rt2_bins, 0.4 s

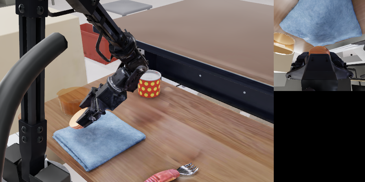R 191 129 70, -45 53 -72, -71 -70 -7, 51. Camera -120 -294 418, 65 57 -50, 66 -75 0

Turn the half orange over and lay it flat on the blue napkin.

0 129 128 136 58 72 131 210
